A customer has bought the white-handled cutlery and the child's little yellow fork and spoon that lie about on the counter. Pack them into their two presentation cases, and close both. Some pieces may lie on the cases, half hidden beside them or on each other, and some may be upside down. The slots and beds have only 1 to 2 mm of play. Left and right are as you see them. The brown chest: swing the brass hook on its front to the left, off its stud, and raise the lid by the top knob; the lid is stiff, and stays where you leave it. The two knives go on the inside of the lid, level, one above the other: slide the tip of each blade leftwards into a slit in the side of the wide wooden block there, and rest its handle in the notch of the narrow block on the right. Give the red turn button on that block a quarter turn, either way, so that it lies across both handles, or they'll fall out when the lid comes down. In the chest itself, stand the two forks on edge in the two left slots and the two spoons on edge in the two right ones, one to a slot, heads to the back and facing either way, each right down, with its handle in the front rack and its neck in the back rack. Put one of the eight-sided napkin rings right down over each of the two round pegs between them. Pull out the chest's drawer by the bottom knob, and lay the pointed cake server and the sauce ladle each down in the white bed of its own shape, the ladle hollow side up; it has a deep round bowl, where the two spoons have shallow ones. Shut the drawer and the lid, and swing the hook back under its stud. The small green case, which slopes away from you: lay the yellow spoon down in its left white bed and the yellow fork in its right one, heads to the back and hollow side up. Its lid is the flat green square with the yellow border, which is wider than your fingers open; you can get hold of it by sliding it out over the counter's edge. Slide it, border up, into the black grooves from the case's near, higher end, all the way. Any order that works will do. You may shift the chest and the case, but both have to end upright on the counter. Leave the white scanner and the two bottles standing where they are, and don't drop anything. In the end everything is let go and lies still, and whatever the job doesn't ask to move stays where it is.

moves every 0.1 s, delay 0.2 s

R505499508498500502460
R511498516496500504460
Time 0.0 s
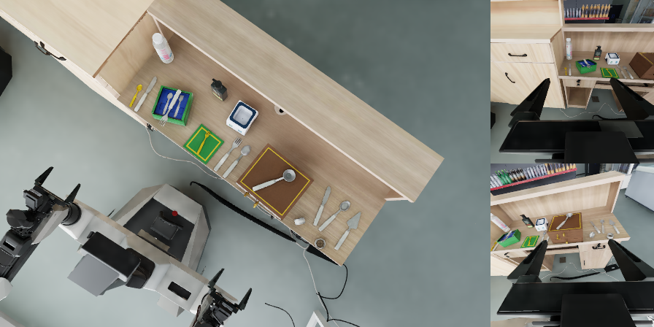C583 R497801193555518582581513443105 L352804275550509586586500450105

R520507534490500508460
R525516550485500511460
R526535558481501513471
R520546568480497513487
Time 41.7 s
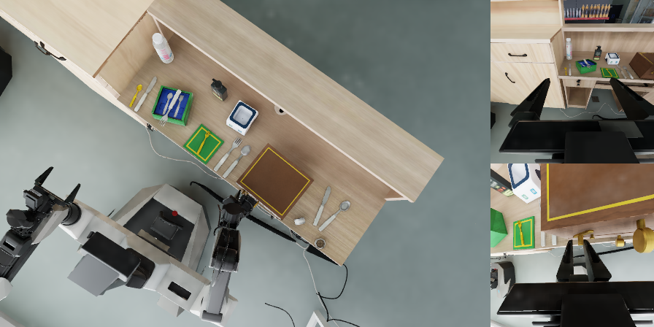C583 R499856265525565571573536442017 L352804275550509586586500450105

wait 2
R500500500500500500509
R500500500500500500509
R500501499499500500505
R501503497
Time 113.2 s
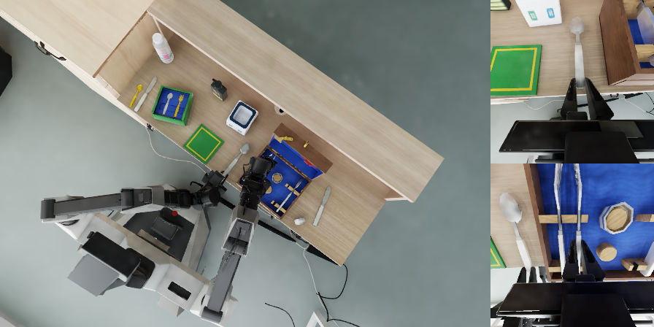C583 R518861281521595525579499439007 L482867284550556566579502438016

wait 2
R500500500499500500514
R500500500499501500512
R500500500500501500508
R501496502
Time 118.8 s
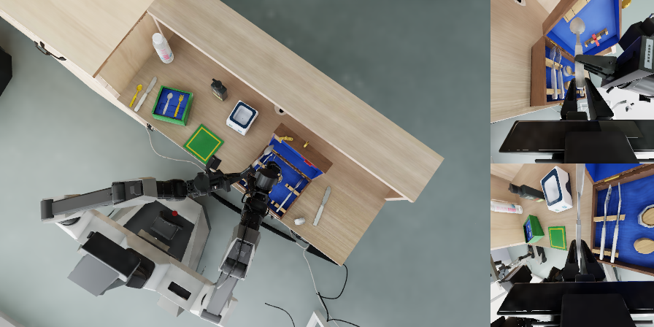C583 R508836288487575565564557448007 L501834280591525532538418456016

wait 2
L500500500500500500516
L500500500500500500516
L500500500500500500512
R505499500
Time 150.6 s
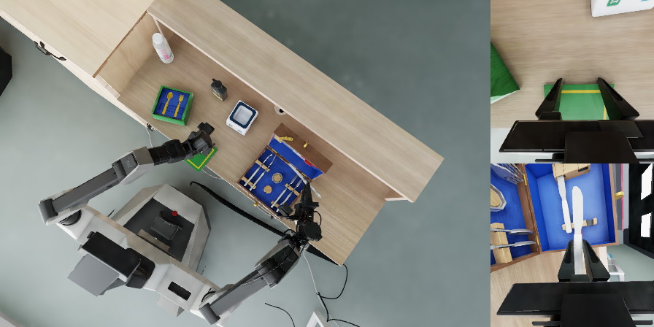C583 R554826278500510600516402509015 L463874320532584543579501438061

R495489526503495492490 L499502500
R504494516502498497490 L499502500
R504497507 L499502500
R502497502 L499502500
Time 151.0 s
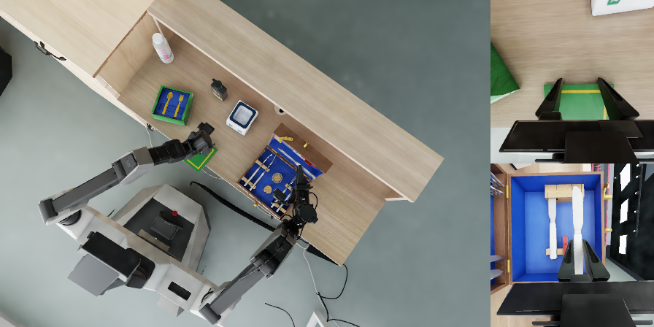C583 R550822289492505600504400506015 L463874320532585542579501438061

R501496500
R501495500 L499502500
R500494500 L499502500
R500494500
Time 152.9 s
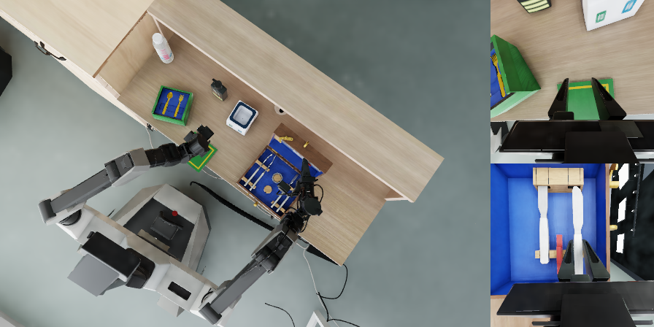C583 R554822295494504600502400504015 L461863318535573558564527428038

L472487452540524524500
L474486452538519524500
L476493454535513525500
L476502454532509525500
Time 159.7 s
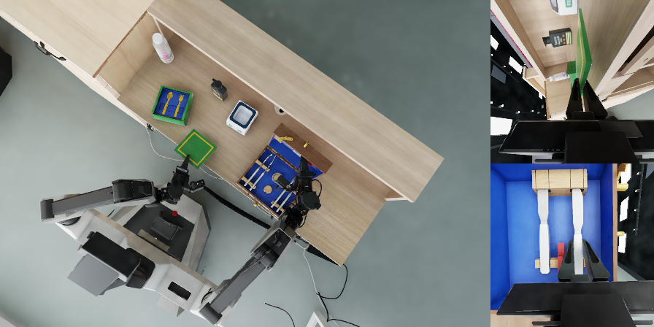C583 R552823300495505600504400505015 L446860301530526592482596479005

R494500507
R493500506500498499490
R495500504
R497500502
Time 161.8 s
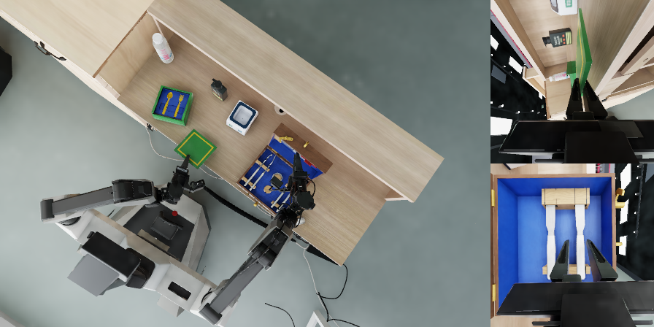C583 R546824296495505600503400506029 L446860301530526592482596479005

R503505477495534500492
R500505482495533500492
R503504488496527500495
R503504493496521501500
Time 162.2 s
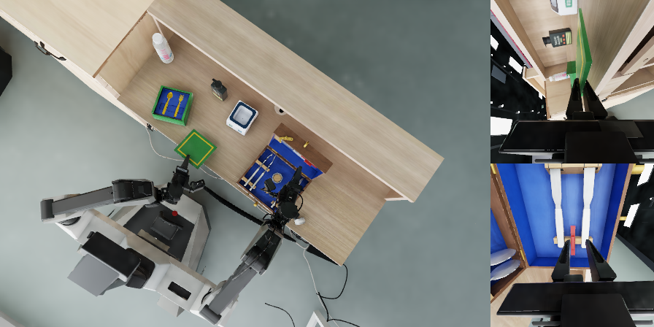C583 R552827285545512588506401511022 L446860301530526592482596479005

R505505501498512501500
R504504509
R505502507
R503505502
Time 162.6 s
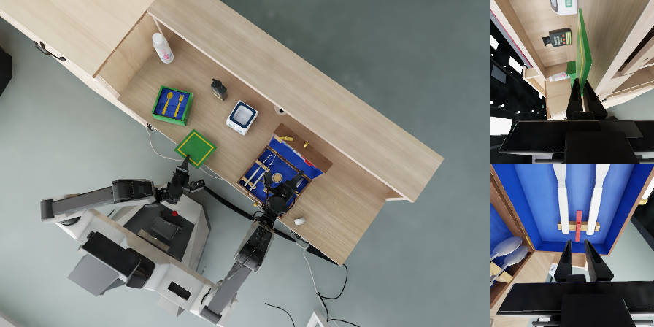C583 R554827285561514578508401512022 L446860301530526592482596479005

R501503500
hold
hold
hold
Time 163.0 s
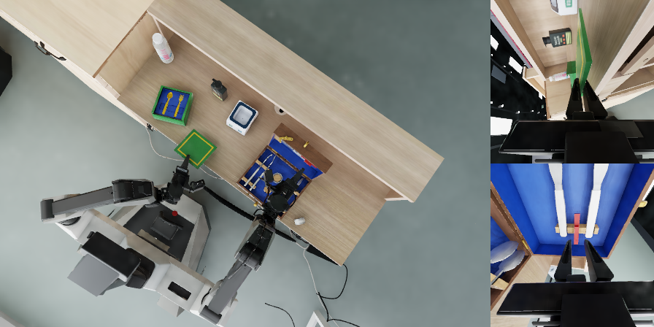C583 R554828286561515578508401512021 L446860301530526592482596479005

hold
R506502503
R511504507
R512504509
R511505509
R508504507
R506503506
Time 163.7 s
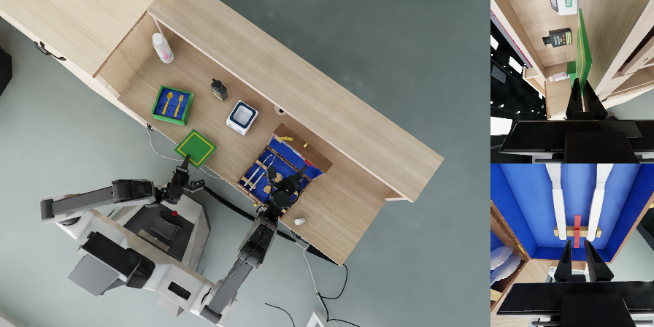C583 R558829290561515578508401512021 L446860301530526592482596479005

R506503505
R505502504
R503502502
hold
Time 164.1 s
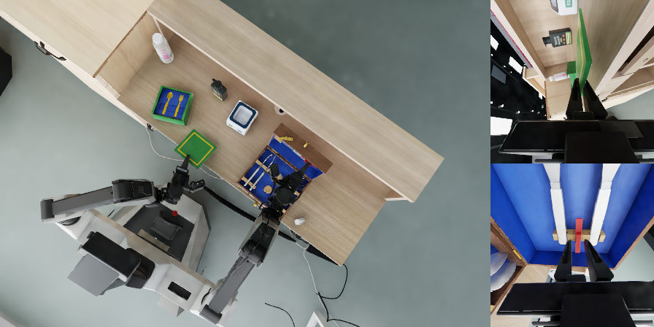C583 R559830292561515578508401512021 L446860301530526592482596479005

R501501500500499500479
R501500500500499500479
R501501499499500500492
R501502499499500500493
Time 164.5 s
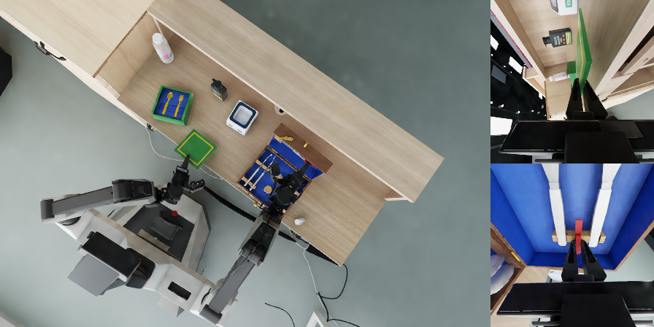C583 R560830292561514578508401511008 L446860301530526592482596479005

R501502499499500500493
R501501499506501508493
R501502499513503516493
R501501499521506526493
R501501499527508534493
R500501500529508535493
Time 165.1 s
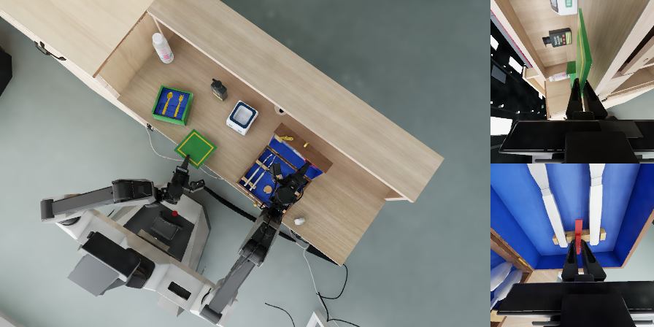C583 R560830292560514579527404497008 L446860301530526592482596479005

R498500501529509535493
R498500501529509536493
R498500501530508536493
R498500501526506531493
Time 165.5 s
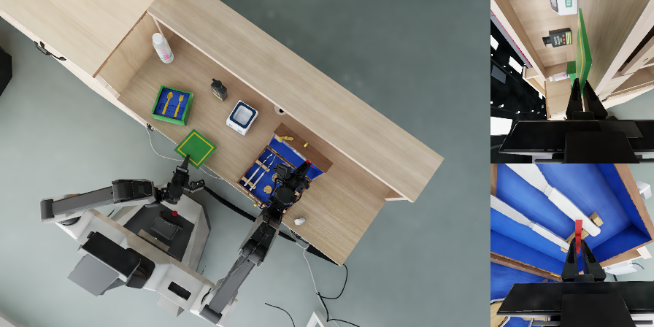C583 R560830292561514578572450453008 L446860301530526592482596479005

R498500501522506527493
R498498501515504518493
R498497500508503510493
R498497500504501505493
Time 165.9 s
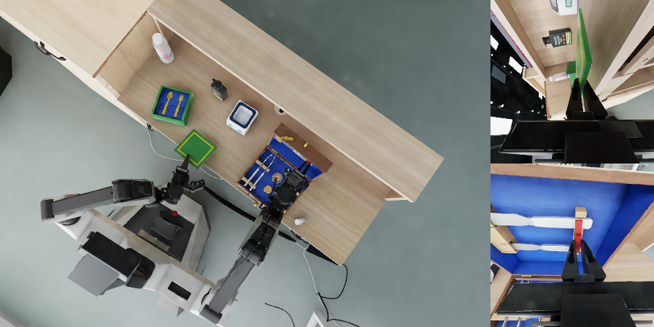C583 R560830292561514578579499438008 L446860301530526592482596479005

R498498500502501502493
R498499500501501501514
R498499500501501501512
R498498500501500500508
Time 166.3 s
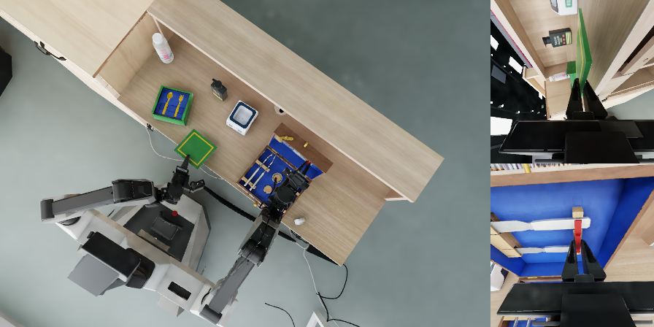C583 R560830292561515577578504437010 L446860301530526592482596479005

R498496501
R499497501
R500498501
R495497495
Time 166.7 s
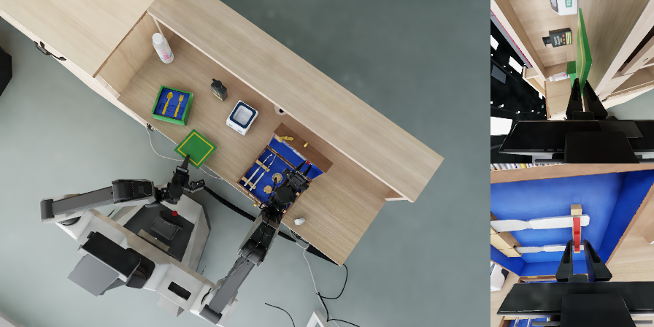C583 R560831292562515577578504437019 L446860301530526592482596479005

R491495490
R486495485
R484491482
R487493486
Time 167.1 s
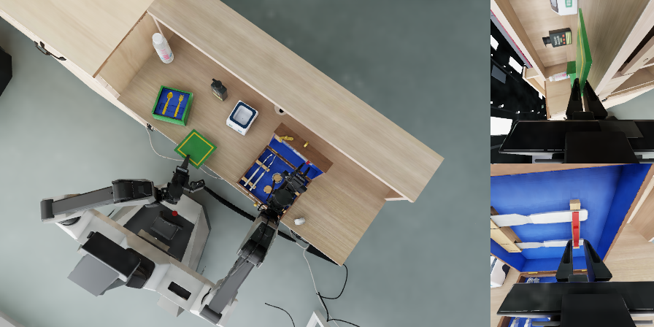C583 R557831288562516577577504437019 L446860301530526592482596479005

R492494491
R496496496
R498497499
R499498500
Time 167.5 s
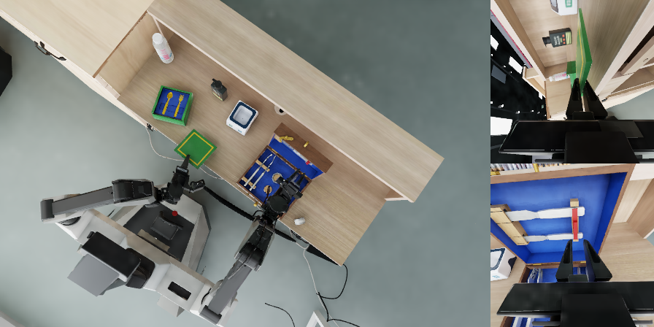C583 R554829284562515577578504437019 L446860301530526592482596479005

R499498501
R499498501
R499498501
hold
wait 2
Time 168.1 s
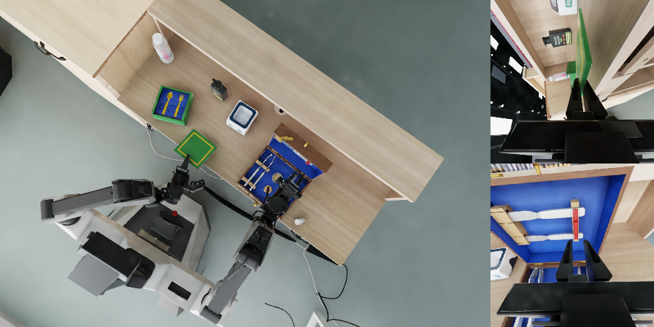C583 R554829284562515577578504437019 L446860301530526592482596479005

hold
R490501503499497502500 L490498499500497499495
R480502507499494504500 L479496498501494499495
R460503515497487507500 L459491494502488500495
R445503521496482509500 L443487491502483501495
R435500525496480510500 L443483502502477502495
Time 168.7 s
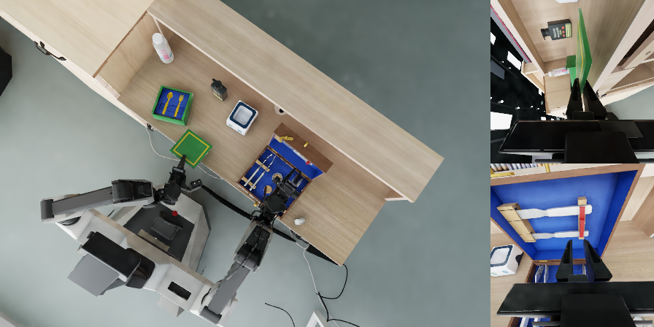C583 R546830286554520582582508443019 L437858300520524595486597479005

R432498526497480510500 L449480515502471502495
R431499527497479510500 L471480527503475501495
R430500527496479510500 L482480535504477502495
R430502527495480511500 L491486532503484502495
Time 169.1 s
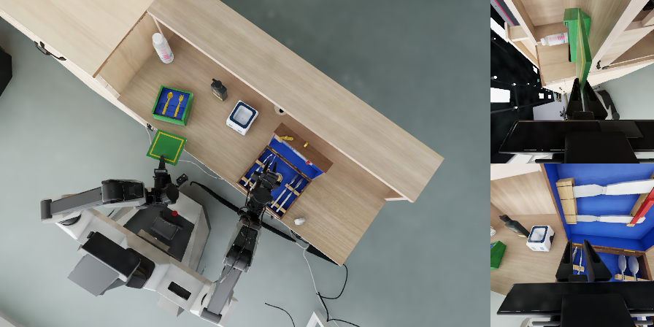C583 R520832295526532591593518467019 L419854301491522597491597477005

R430503526494480511500 L497491527502491502495
R430504525493480511500 L500496516501496500495
R430504525493481512500 L499500505
R430505525493481512500
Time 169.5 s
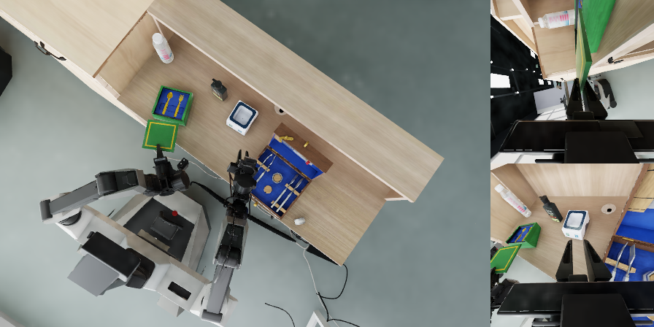C583 R493832305495542591595531491019 L417850311477519595494598479005

R430507524493481511500
R435508523493482510500
R439509521492483509500
R451510517492487507500
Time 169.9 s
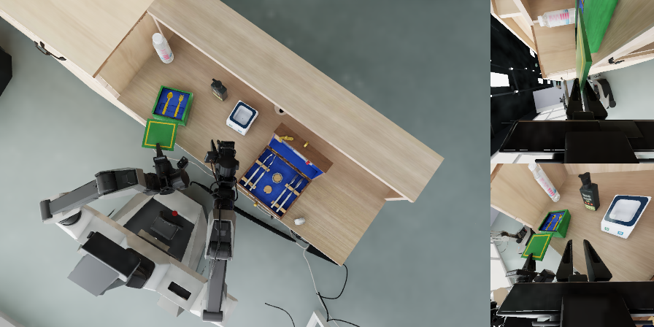C583 R467832314466547582588546511019 L417851311477519595494597479005

R460510514494489506500
R473509509496492504500
R482509506497495503500
R491508503498498502500
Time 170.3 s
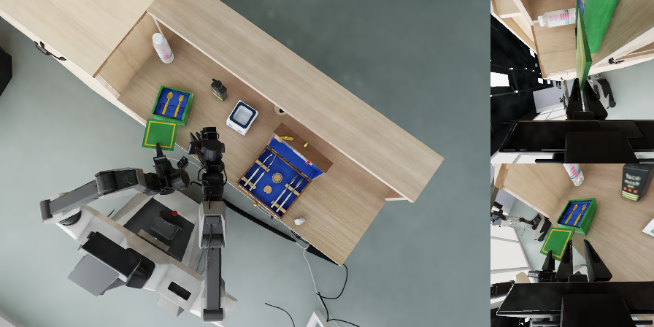C583 R451832319450549571582554520019 L417851311477519595494597479005

R496506501
R499505499
R499503499
R499503500
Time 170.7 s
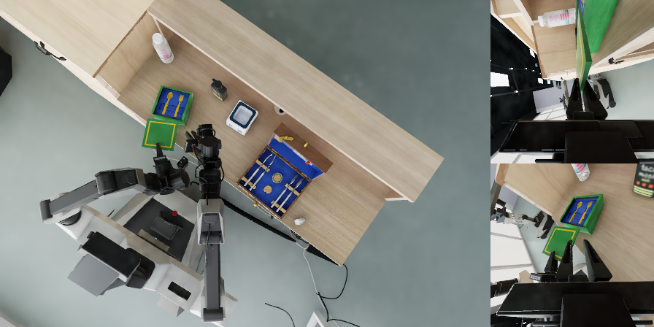C583 R449834320448549570580556520019 L417851311477519595494597479005

R499503500
R500503499
R500502499
hold
hold
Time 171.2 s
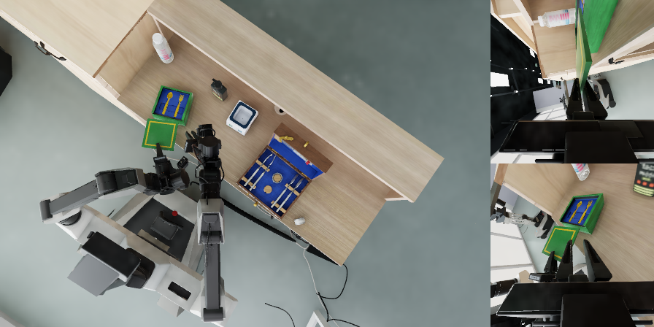C583 R449834320448549570580556520019 L417851311477519595494597479005

hold
L500503503
L502505506499501500495
L501505509
L500505510
L501504510
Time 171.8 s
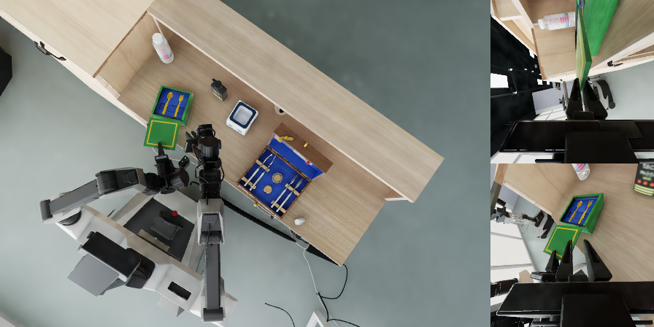C583 R449834320448549570580556520019 L418851312478520596494597478005

L501504509499500500495
L500504505
L499504502
L499505500
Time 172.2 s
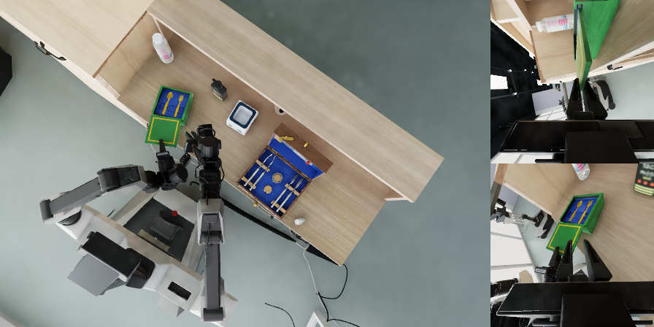C583 R449834320448549570580556520019 L419853315478521595494597477005

L498507499
L500505498
L503503497
L504503497
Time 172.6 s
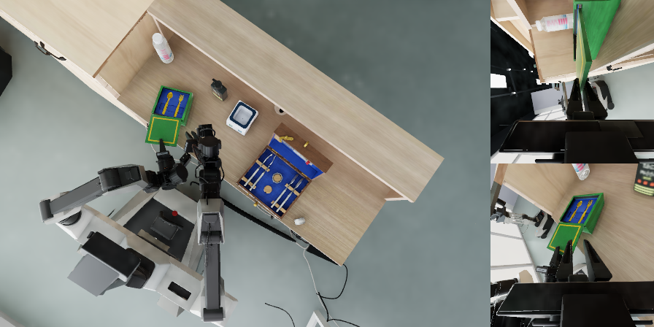C583 R449834320448549570580556520019 L419853315478520595495597478005

L504503497
L504503497
L505503496
L503504499499503500495
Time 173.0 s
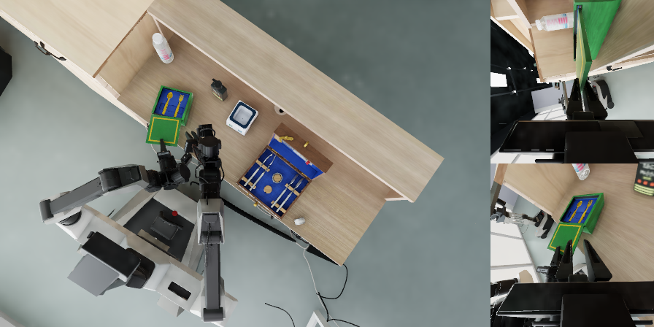C583 R449834320448549570580556520019 L419853315476520595495598478005

L500504502499504499495
L498505502499504498495
L497505503499503499495
L497505503499504500495
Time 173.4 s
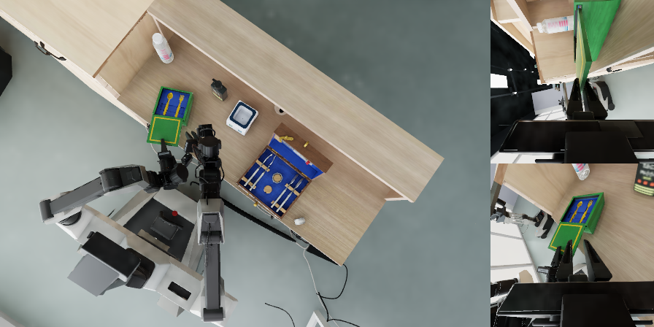C583 R449834320448549570580556520019 L420854315480520596495598479005

L496504505498504500495
L497505506498504500495
L498505508498504500495
L499506509499504500495
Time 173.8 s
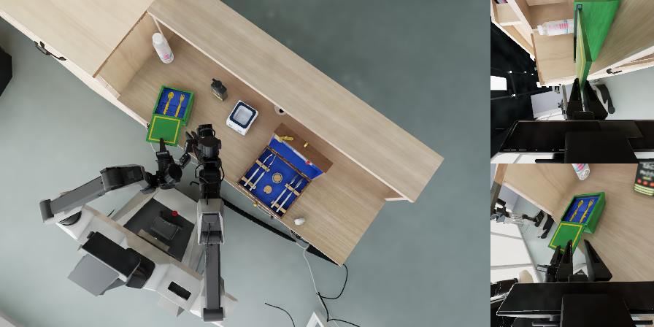C583 R449834320448549570580556520019 L419854316483520596495598479005

L498506510499504501495
L497506509499503500495
L496505508499502500495
L496505504
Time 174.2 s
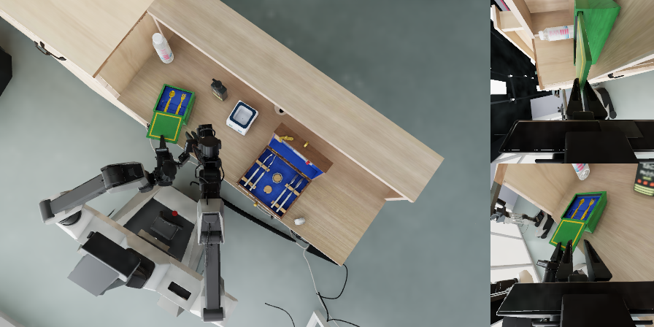C583 R449834320448549570580556520019 L420854320489521597495598479005

L496504502
L497504501
L497504501
L497504501
